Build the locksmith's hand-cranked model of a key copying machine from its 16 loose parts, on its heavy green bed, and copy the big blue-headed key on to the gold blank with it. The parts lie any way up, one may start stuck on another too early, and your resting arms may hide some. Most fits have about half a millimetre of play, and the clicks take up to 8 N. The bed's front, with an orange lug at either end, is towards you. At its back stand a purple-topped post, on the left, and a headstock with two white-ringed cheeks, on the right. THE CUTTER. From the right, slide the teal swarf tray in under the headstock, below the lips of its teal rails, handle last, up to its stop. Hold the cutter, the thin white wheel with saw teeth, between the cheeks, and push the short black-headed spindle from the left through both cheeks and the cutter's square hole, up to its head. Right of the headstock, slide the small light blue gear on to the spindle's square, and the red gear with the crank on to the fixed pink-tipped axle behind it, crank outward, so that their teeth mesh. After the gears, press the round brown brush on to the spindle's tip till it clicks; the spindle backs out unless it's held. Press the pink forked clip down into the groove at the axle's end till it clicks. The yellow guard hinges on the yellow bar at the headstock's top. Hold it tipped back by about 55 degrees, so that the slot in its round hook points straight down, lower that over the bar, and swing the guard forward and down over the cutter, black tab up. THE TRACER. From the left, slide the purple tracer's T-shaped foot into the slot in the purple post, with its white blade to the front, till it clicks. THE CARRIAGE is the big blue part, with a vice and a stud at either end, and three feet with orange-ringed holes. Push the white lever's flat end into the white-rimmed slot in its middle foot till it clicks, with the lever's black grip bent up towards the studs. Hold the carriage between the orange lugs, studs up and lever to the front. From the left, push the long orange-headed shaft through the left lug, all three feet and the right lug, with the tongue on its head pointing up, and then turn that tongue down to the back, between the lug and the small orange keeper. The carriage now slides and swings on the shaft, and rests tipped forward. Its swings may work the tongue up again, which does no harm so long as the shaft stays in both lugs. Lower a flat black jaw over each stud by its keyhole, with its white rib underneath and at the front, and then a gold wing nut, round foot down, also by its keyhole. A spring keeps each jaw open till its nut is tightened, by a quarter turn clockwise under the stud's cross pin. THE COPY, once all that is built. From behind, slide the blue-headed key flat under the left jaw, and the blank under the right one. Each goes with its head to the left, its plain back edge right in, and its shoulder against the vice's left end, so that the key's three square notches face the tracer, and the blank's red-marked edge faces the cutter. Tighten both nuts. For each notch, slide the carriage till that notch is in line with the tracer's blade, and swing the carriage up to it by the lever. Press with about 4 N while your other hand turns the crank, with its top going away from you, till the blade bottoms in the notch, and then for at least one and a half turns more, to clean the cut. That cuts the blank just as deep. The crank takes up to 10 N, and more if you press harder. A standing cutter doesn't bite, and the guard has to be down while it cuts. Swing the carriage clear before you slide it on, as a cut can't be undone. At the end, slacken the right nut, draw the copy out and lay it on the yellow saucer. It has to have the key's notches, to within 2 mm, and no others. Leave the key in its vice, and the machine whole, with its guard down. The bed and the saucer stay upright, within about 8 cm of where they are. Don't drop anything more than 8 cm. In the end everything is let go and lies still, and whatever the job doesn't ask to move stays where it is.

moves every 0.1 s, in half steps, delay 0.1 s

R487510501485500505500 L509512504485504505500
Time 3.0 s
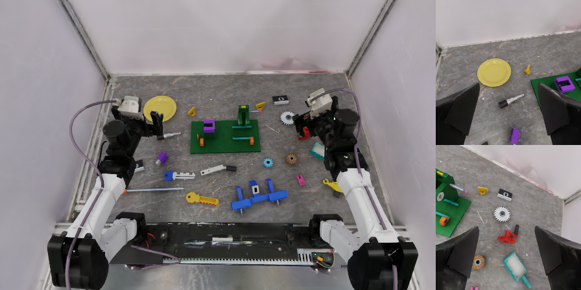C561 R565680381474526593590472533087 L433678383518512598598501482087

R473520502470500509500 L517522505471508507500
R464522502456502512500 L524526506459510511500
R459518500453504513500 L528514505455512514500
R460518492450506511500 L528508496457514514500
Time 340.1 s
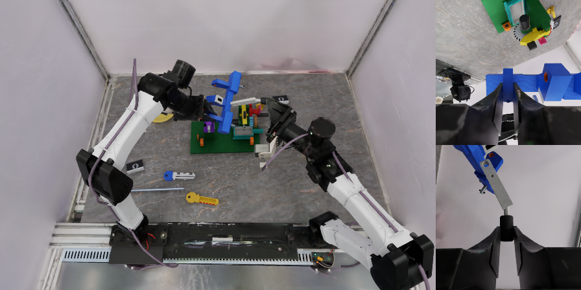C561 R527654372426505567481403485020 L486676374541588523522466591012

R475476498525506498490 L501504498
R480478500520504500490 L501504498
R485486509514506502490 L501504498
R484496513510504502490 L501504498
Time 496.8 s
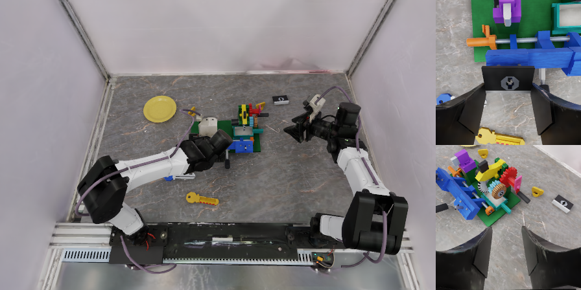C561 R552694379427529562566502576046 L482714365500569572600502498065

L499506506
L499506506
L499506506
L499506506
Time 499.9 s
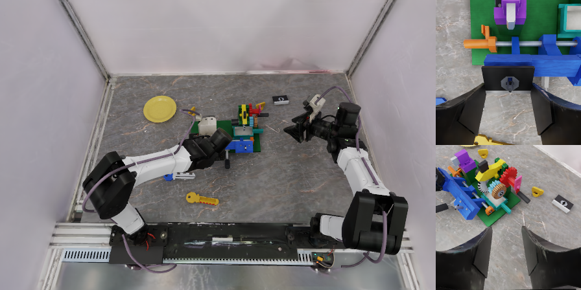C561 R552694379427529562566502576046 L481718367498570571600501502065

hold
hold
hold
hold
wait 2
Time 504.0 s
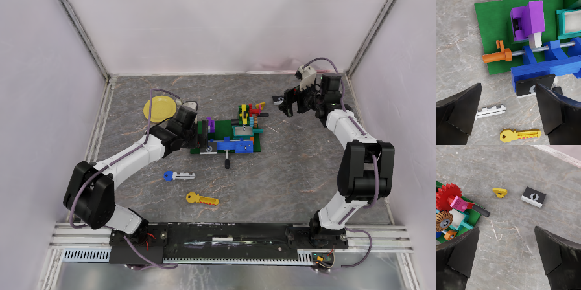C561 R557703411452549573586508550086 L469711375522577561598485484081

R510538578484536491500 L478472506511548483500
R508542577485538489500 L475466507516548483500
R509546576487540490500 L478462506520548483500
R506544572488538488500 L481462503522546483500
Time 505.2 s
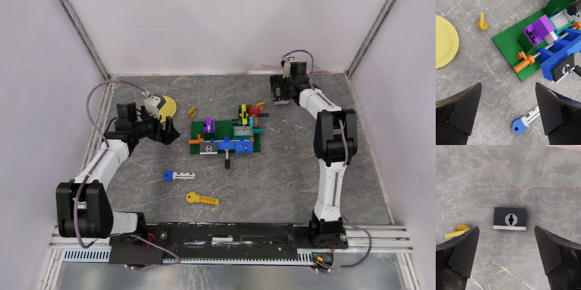C561 R559725438488566575599501514086 L446702381557552563580482443081

R495504517504506500500 L497456481537536494500
R492488518509504499500 L502460479533534494500
R491482520509504499500 L500464480530530495500
R491482520509504499500 L499466482528526496500
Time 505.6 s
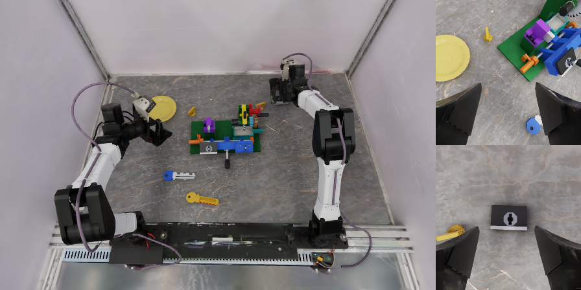C561 R559729438490568573599501513086 L441698381564542565574490433081

R492482518509504499500 L504470480523522497500
R493486517509504499500 L504472480520520498500
R495494511506502501500 L504474480519518497500
R500498504 L502474481517518496500
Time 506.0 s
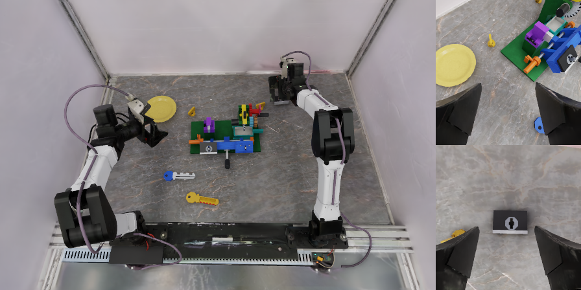C561 R558727440491565575599501512086 L438695381567536565571496429081

L504478480514516497500
R503504499 L508482482510516496500
R503504497 L514486482508514497500
R503504497 L517488481506514496500
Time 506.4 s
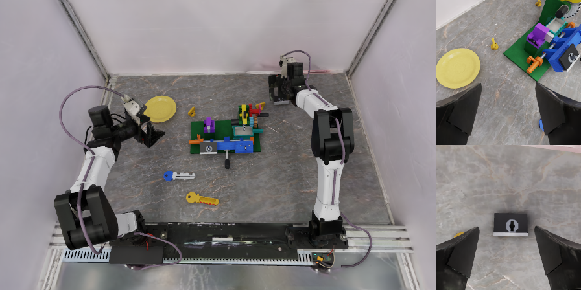C561 R558726441491564577599501511086 L436694381568532566569500428081

R502504496 L516490483503512497500
R500504496 L516490483503512497500
R499504497 L513490484503510497500
R499504497 L510494487501508498500
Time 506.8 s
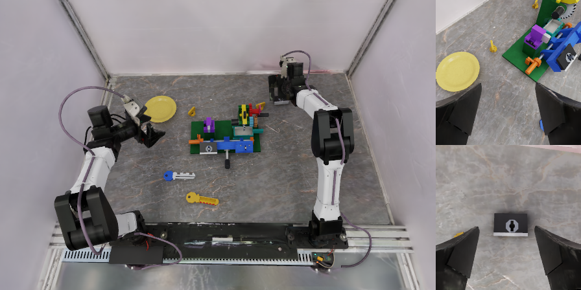C561 R558726441491564577599501511086 L437693380570530564567502426081

R499504497 L507500490
R499504497 L502506494
R501504498 L501506498
R501504498 L500504500
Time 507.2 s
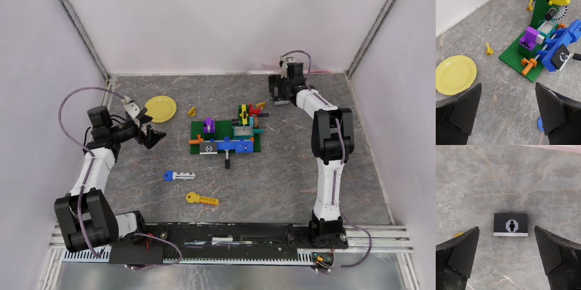C561 R558726441491564577599501511086 L438692378573529562565502424081

R499504497
R499504497
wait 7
R507518503498502499500
R514532508498504499500 L497502503
R517540511 L497502503
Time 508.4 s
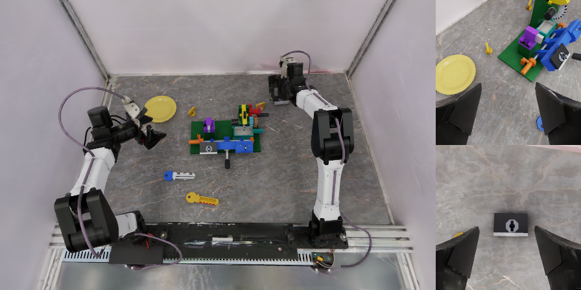C561 R558728440491564576599501511086 L439692378573530562565501424081

R513528514502504501500 L497502503
R514514519504504500500
R513500521508504501500
R512500523508504501500
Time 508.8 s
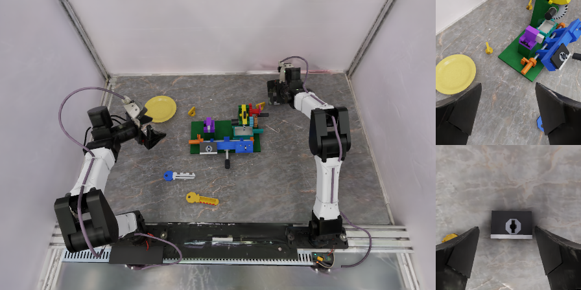C561 R558735440491567574599501511086 L438692378573530562565501424081

R514498523508504501500
R512498523508504501500
R512496523508504501500
R513494525509504499500
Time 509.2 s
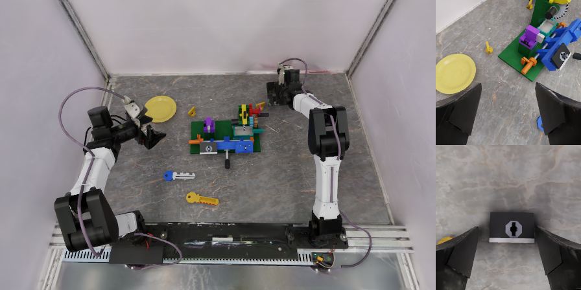C561 R558738441491567574599501511086 L438693378572530562565501424081

R512496523508504501500
R513496521506504501500
R513496516504504500500
R514496513
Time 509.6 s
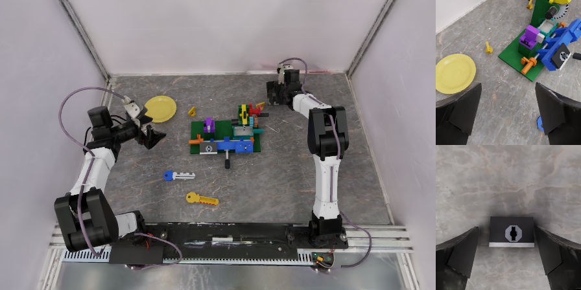C561 R558738442491565575599501511086 L438693378572530562565501424081

R514496513
R514496513
R513496510
R511498505
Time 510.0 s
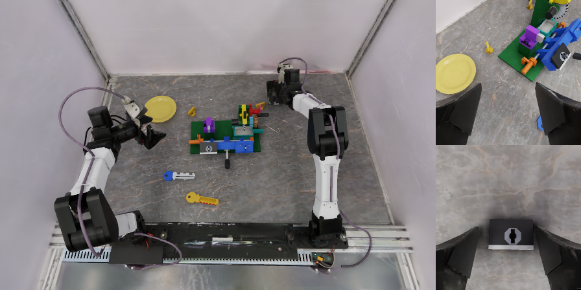C561 R558738443491565576599501511086 L438693378572530562565501424081

R508496501
R504496502
hold
hold
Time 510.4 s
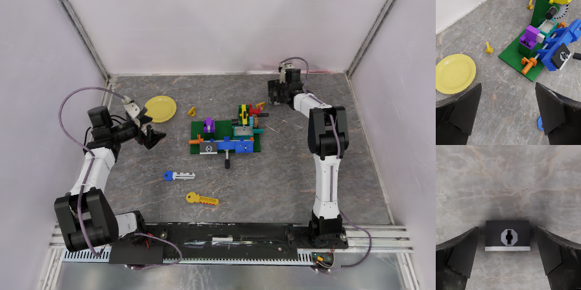C561 R559738444492565576600501510086 L438693378572530562565501424081

hold
R502498501500502500460
R502498501500502500460
R500498500500500500460
R497498501502500501460
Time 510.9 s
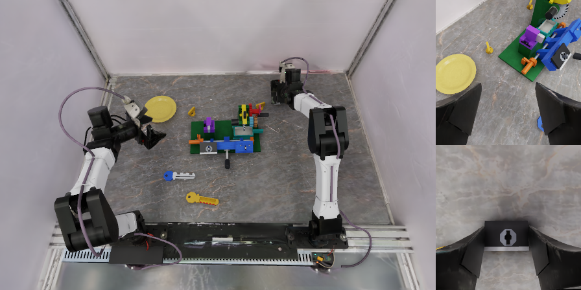C561 R560738444493565576600500509065 L438692378572530562565501424081

R497498501500500500460
R497498501500500500460
hold
hold
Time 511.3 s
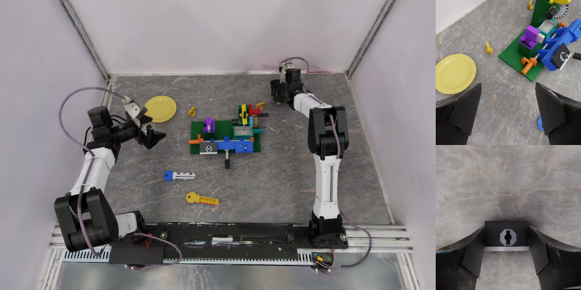C561 R560738444493565576600500509065 L438692378572530562565501424081

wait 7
R495478496
R495458491498500499490
R487422490499500497490
R478388491504498495490
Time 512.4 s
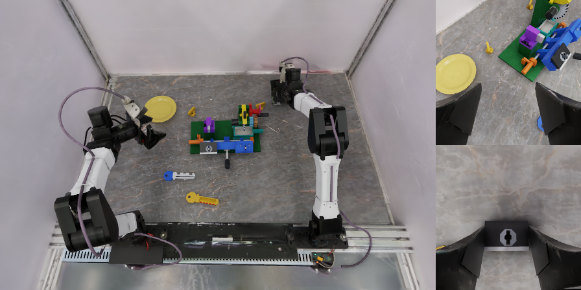C561 R560738443494566575600500508065 L438692378572530562565501424081

R459348489511498494490
R460358492515498495490
R446340490520496493490
R440338483523498492490
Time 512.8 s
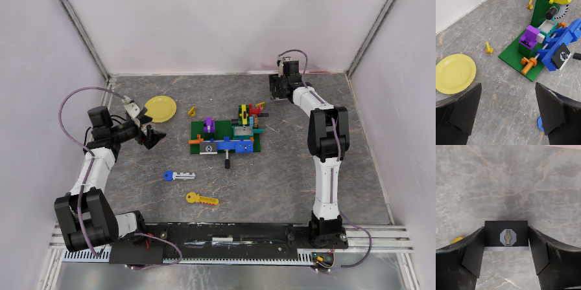C561 R556726442495566575600497509065 L438692378572530562565501424081

R437334473524500490490
R454364476520500493490
R442364469527500492490
R433368458532502492490
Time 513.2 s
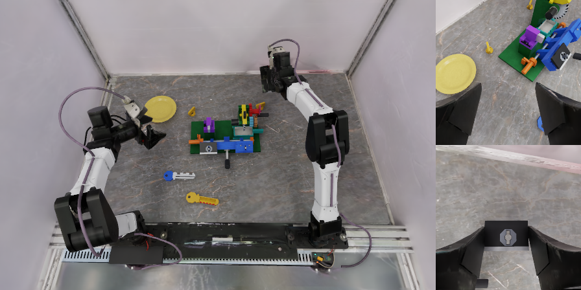C561 R546710440495560580599493512065 L438692378572530562565501424081

R428388445532502492490
R423400441534502493490
R424410444536502496490
R457426464531506498490
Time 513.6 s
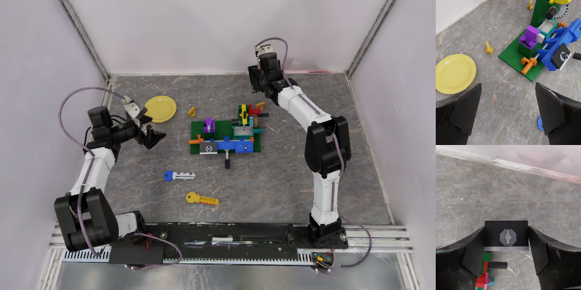C561 R534700432496553585598486513065 L438692378572530562565501424081

R464430461532506501490
R465426455533506503490
R458424441536506502490
R464420452533504505490
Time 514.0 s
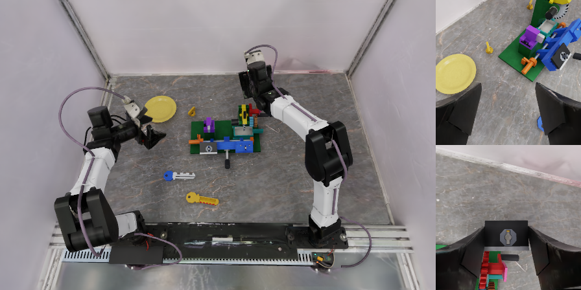C561 R527697425498546589598482511065 L438692378572530562565501424081

R459418448534504508490
R468422443534506508490
R470430428534508508490
R479436443529506508490
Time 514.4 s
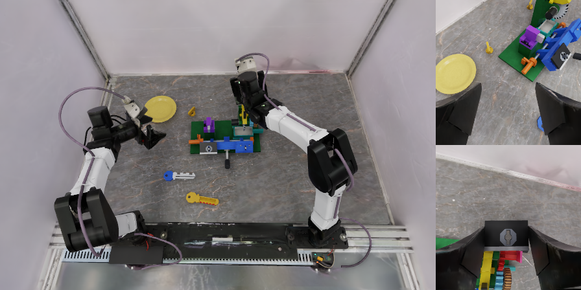C561 R519692417498537593598481510065 L438692378572530562565501424081

R475434437530506511490
R483436432531506513490
R486442416531508513490
R490444433527506514490
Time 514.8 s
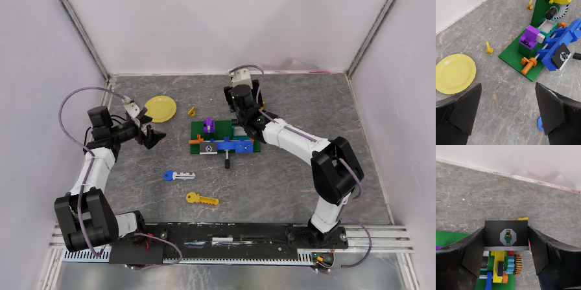C561 R514689407497529596598480509065 L438692378572530562565501424081

R490440431530506517490
R498444428528508521490
R503454412528510521490
R502456429524508519490
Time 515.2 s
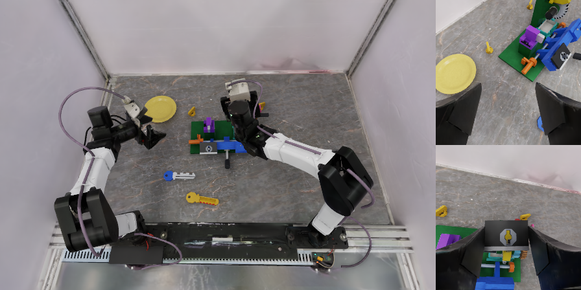C561 R511686396497520598598483507065 L438692378572530562565501424081

R502466429524506521490
R511484429524508521490
R514504415521508522490
R508496434520506519490
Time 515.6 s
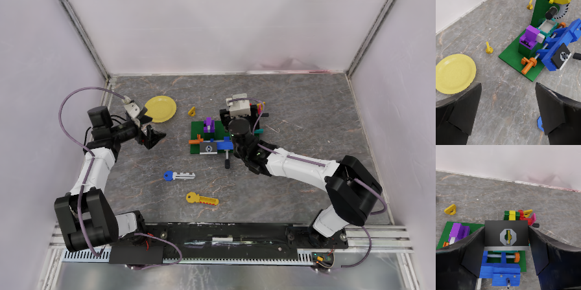C561 R510686385496512599599487505065 L438692378572530562565501424081

R509504447517504520490
R515518459517506522490
R520544452514506519490
R514536456511504515490
